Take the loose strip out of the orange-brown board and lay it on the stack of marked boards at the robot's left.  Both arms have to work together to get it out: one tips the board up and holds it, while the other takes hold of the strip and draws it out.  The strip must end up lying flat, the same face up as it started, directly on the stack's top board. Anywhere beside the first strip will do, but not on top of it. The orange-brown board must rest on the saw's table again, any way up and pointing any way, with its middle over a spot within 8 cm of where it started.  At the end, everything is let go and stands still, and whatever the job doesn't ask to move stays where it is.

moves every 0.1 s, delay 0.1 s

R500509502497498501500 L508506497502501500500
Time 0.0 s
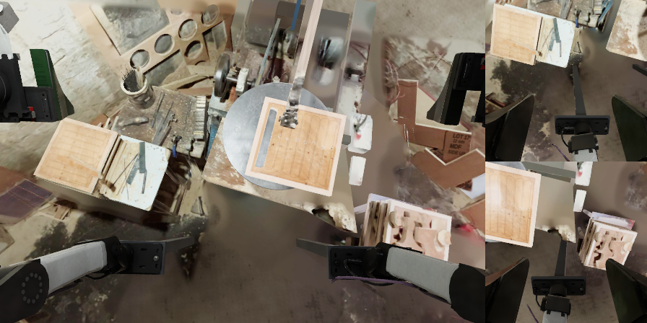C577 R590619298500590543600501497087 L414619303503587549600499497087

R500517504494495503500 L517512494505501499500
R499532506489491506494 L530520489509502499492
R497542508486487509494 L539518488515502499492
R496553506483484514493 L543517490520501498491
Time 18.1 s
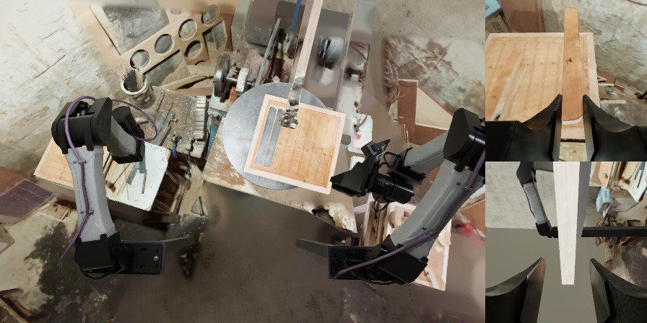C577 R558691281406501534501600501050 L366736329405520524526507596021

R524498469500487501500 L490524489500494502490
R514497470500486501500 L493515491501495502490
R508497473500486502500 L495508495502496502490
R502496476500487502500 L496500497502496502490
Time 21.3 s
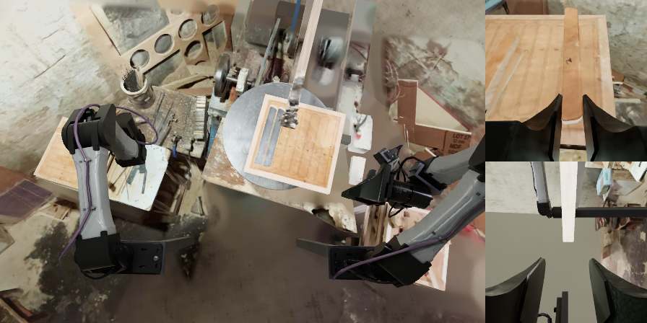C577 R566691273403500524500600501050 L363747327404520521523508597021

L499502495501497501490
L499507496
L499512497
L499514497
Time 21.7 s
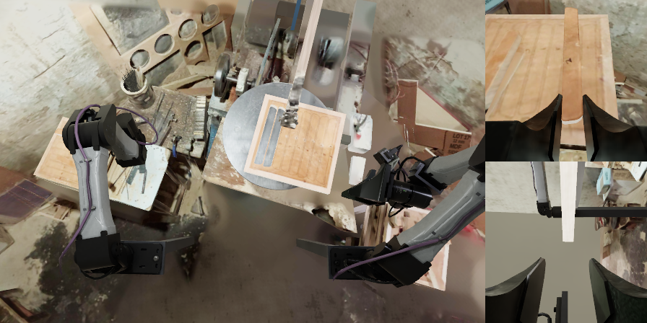C577 R567691273403500524501600501050 L363748327404520520522509597021

L499509498501498501540
L499504499501498501540
L500503498500499500540
L501504498500500500510
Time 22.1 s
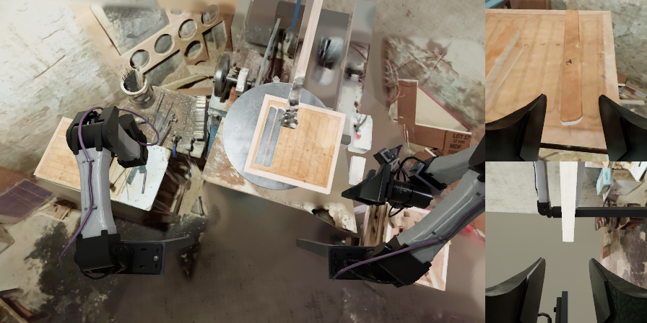C577 R567691273403500524501600501050 L363750327403518519520508598062

L501504498500500500506
L501503498
L501503498
L501504498
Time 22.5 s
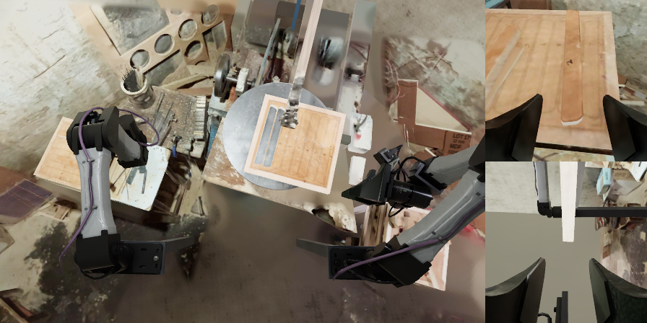C577 R567691273403500524500600501050 L363750326403518519520507598068

L501504498
L507497498
L514491496
L523478494
L530465495
L530456501
L525451509503499500500
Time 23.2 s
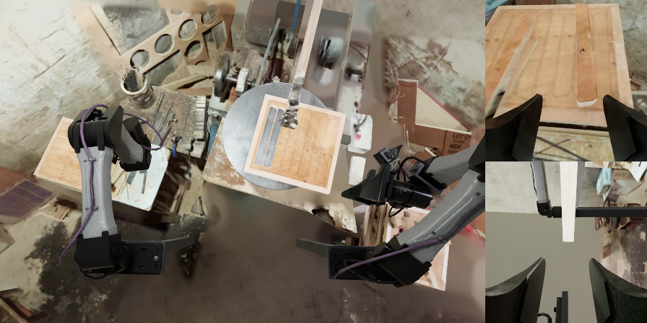C577 R567691273403500524500600501050 L370745322404520519522511597068

L514463508503498500500
L507478502
L503491498
L503494496
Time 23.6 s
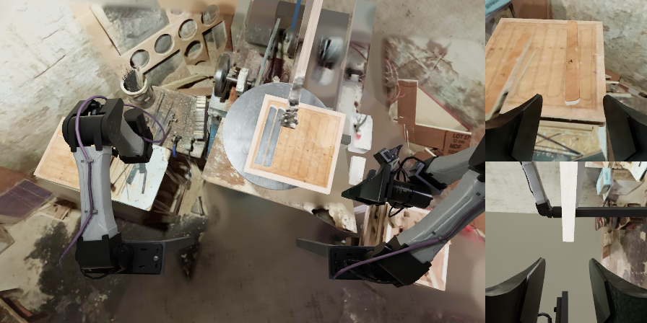C577 R567691273403500524500600501050 L373737324404519519521507598068

L503493498
L503492499
L503492499
L503491499
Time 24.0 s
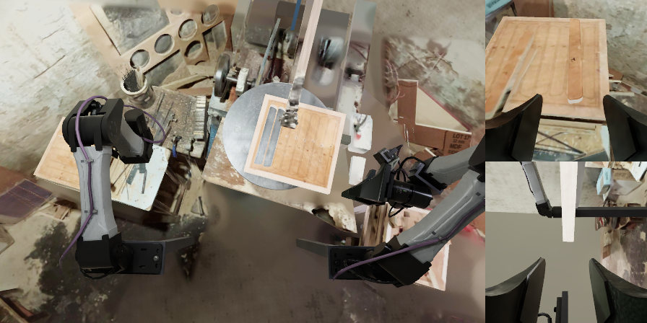C577 R567691273403500524500600501050 L373738324404520519520507598068

L503491500
L503491500
L503491501
L503491501
L503491501
L503491501
L503491501
L503491502
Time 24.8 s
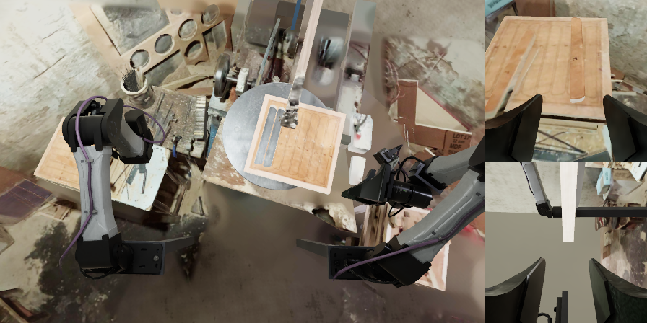C577 R567691273403500524500600501050 L373738323404520518520509598068

L502491503
L501494503
L500498501
hold
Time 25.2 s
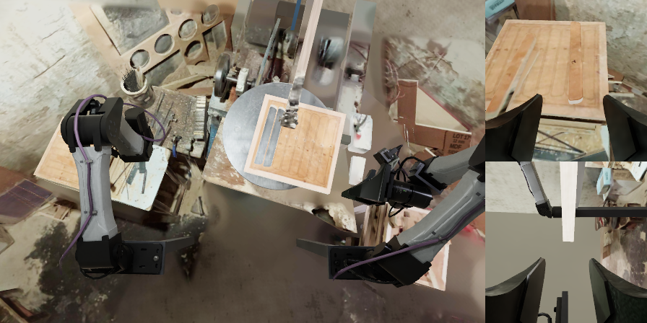C577 R567691273403500524500600501050 L373736324403519518520508598068

hold
hold
hold
hold
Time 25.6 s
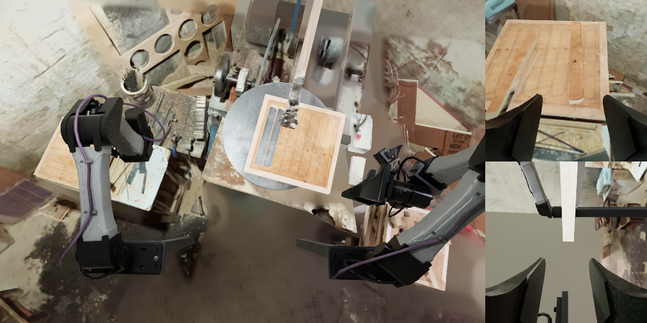C577 R567691273403500524500600501050 L373736324403519518520508598068

done
